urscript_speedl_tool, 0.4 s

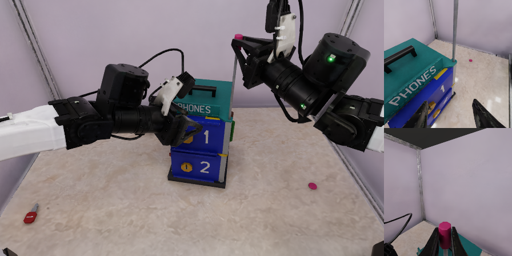R 99 191 489, -56 -22 80, 82 -2 57, 16. L -3 360 450, 78 41 48, 52 1 -85, 59. Camera 664, 0 65 76, 100 0 0

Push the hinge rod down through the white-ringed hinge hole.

speedl(in_tool([-0.067, 0.001, -0.017, 0.00, 0.02, -0.01]), a=5) # right
rq_move(216) # right
speedl(in_tool([0.000, 0.000, 0.000, 0.00, 0.00, 0.00]), a=5) # left
rq_move(91) # left
